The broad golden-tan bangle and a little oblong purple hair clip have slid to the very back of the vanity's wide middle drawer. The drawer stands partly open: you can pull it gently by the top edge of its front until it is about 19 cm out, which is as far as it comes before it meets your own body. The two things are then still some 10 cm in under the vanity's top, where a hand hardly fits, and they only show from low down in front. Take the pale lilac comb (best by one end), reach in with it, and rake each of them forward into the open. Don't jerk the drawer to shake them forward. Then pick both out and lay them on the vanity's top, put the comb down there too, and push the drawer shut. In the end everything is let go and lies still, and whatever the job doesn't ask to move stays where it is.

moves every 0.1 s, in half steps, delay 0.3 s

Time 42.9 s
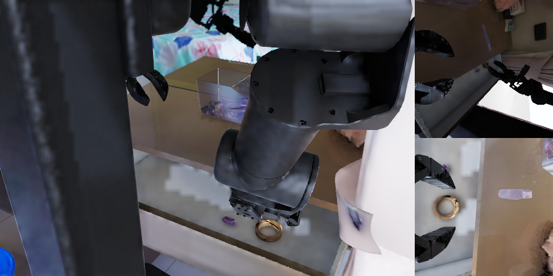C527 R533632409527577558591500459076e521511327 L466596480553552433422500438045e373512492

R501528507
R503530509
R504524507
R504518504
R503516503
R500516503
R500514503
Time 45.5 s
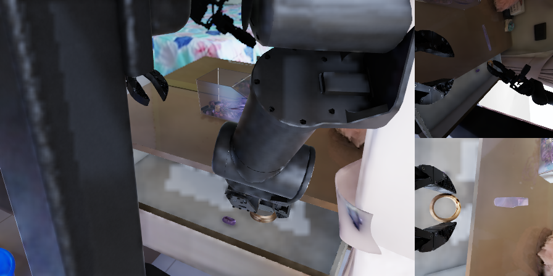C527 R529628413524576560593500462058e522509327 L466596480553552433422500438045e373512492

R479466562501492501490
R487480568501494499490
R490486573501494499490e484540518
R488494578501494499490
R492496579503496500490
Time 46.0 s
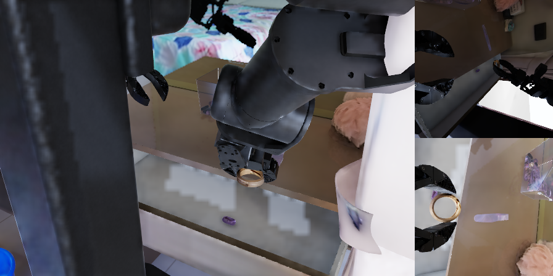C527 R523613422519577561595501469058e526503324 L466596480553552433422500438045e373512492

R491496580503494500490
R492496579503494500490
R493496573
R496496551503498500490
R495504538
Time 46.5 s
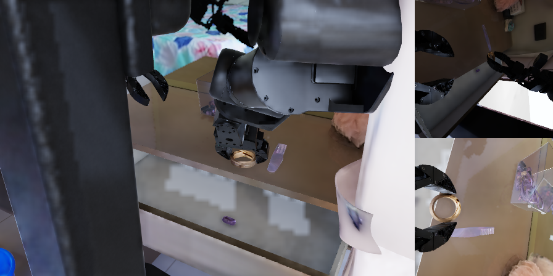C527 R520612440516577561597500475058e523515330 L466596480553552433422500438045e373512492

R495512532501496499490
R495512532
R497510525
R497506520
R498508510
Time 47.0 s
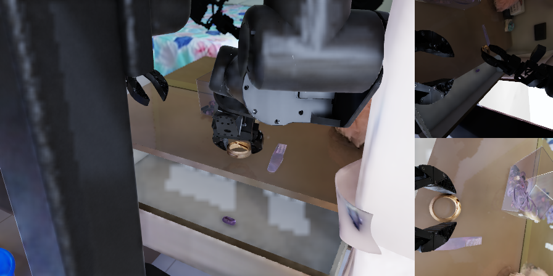C527 R518614451514577563597501477058e522523337 L466596480553552433422500438045e373512492

R501512504
R500514503
R500514503
R500514503
R500508503500500500521
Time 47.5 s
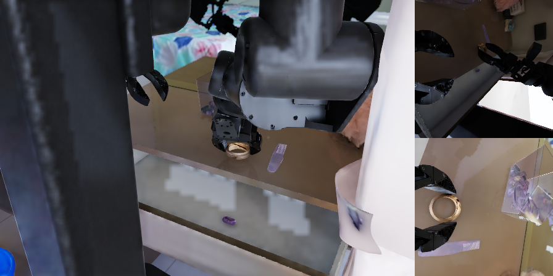C527 R518616453514577563597500478058e521526340 L466596480553552433422500438045e373512492

R499500501500500500521
R499500501500500500519
R499500501500500500508
hold
hold
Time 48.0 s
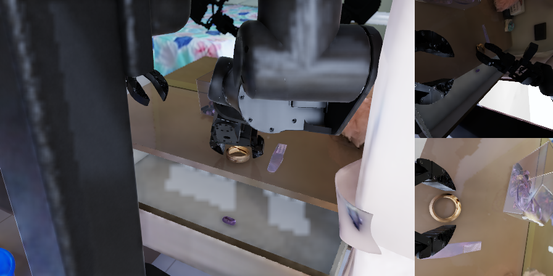C527 R518619454514576563597500478073e521527340 L466596480553552433422500438045e373512492

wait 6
R494480470
R486458439
R481472422497506500484
R478492422497514500484
R476502426499514501488
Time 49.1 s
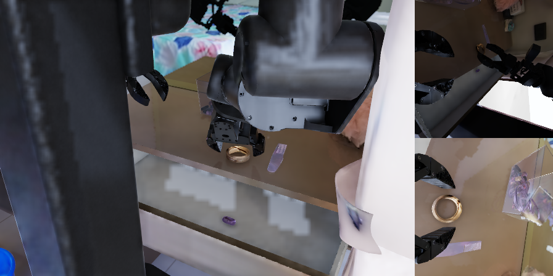C527 R517616451514576563597501477078e521524338 L466596480553552433422500438045e373512492

R476510423499514501485
R479514423497516500489
R476518426496516501492
R483534439499516501494
R493548452499514501500
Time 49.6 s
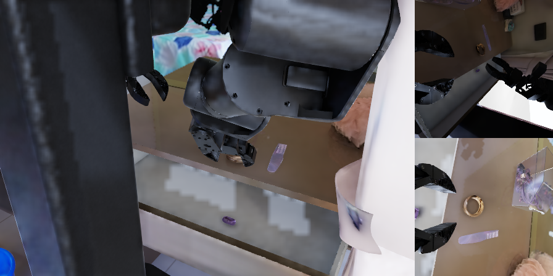C527 R513613433522576562594500466058e517512328 L466596480553552433422500438045e373512492

R498548460497510500500
R501528477499506499500
R503526486500504500500
R504526490500504500500
R504528490
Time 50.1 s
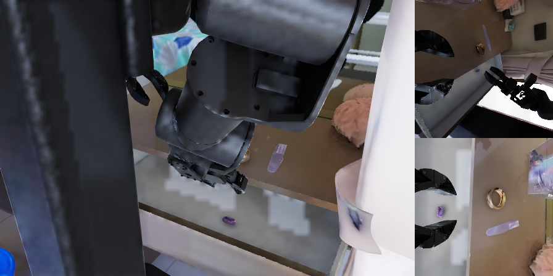C527 R510622421528577558590500456051e511510328 L466596480553552433422500438045e373512492

R504522493500504500500
R504518493
R504516493
R506516494500504500500
R506514494
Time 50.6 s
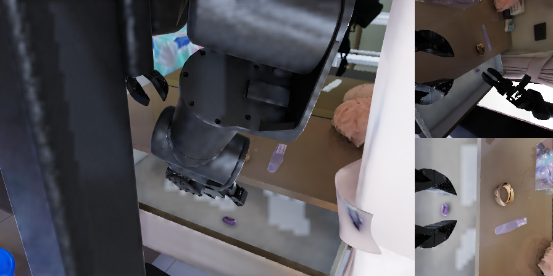C527 R510627419530576557589500454051e509513330 L466596480553552433422500438045e373512492

R504514496
R504510496
R503504497
hold
hold
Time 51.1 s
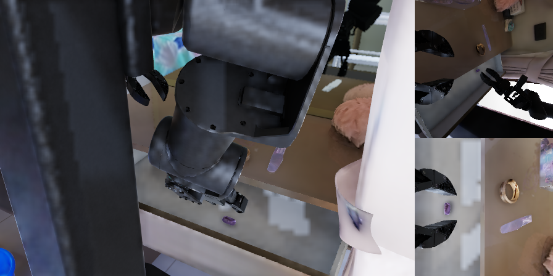C527 R511631418531576557588500452051e508515331 L466596480553552433422500438045e373512492

R506516503499502501500
R507530504
R510532507500504500500
R507524504
R506520503
R504516502
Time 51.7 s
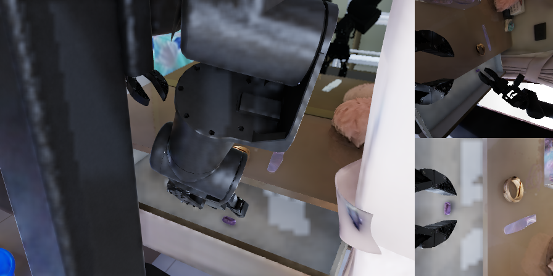C527 R511635418531577556587501451051e507517333 L466596480553552433422500438045e373512492

R504516502
R501516501e512514510
R503516500e514514509
R501514501
R501508499499500499460
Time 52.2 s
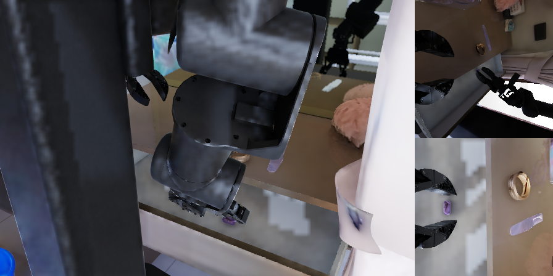C527 R512639419532577556587501450051e506520336 L466596480553552433422500438045e373512492

R500502500500500500460
R500500500500500500460
R500500500500500500472
R501500499500500500472
R501500499500500500472
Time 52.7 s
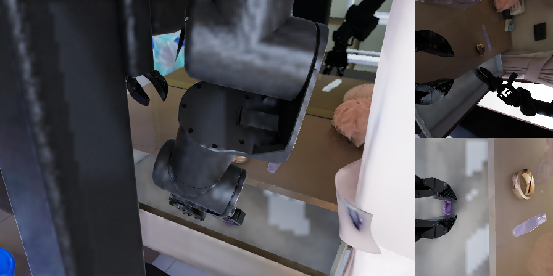C527 R512641419532577556587500450030e508522337 L466596480553552433422500438045e373512492

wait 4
R490462507500494500490
R478422515500488500490
R471402519501484501490
R470402518501484501490
R471404522500484500490
R470406529500484500490
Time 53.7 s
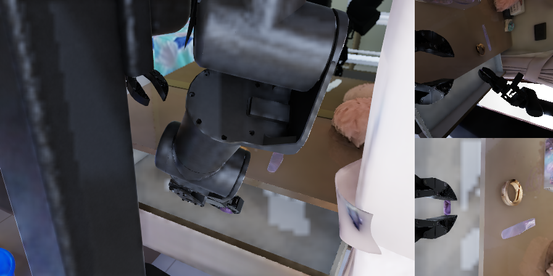C527 R510632421529577557589500455030e511518333 L466596480553552433422500438045e373512492

R475436549503484500490
R480466566501484501490
R488480569501486501490
R493484576503488500490e488538525
R490494576501488499490e485546534
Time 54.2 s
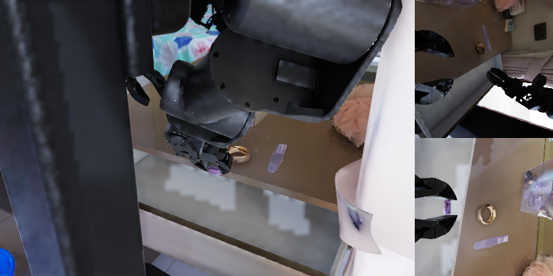C527 R503613429520577560595500469030e517511327 L466596480553552433422500438045e373512492

R491496580503488500490
R491496580503486500490
R494496578504488499490
R494496572504490499490
R496500548501492499490
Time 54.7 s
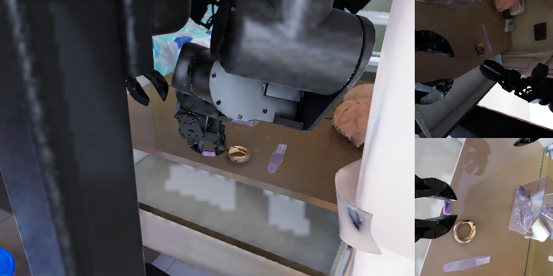C527 R500612446511578562598501481030e516521335 L466596480553552433422500438045e373512492

R496506540500494500490
R495512532500494500490
R496510531
R497510525500496500490
R497508520
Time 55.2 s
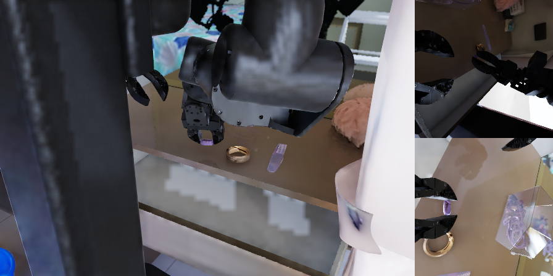C527 R499612459507577564599500489030e516530344 L466596480553552433422500438045e373512492

R500508511
R497512503
R499514501
R499514501
R500514503
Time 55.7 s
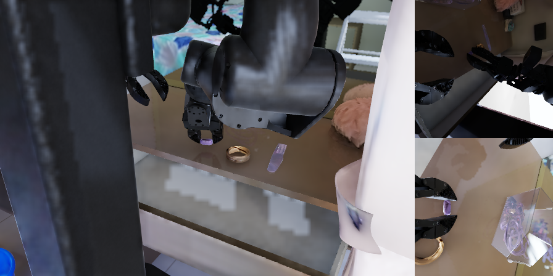C527 R498615464505577564600500491030e516533348 L466596480553552433422500438045e373512492

R500508503500500500522
R500502503500500500522
R499498501500500500519
R499500501500500500509
hold
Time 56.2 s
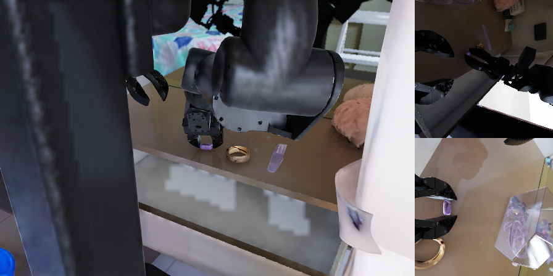C527 R498618464505577564600500491037e516534349 L466596480553552433422500438045e373512492

hold
hold
hold
hold
hold
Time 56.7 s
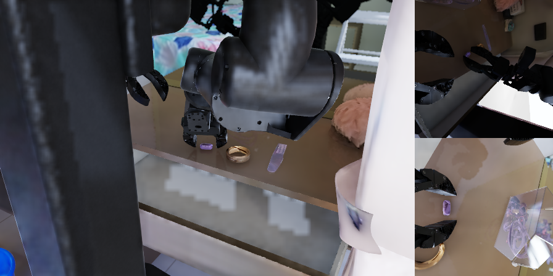C527 R498618464505577564600500491051e516533348 L466596480553552433422500438045e373512492

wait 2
R499478467
R499456432
R512472417500504500500
R523494423500508500500
R529506423497508500500
R517504448
R521504450499506499500
R527502441500510500500
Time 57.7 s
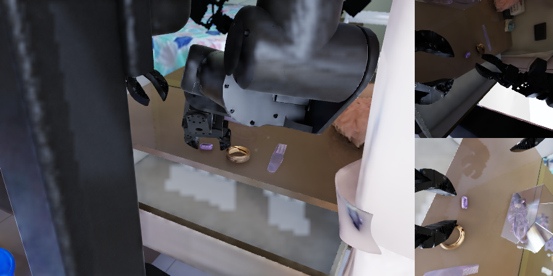C527 R501612449507576564599501488051e520523337 L466596480553552433422500438045e373512492

R529510423497510500500
R520508445497506500500
R520508445497504500500
R527504438499508499500
R532510423497508500500
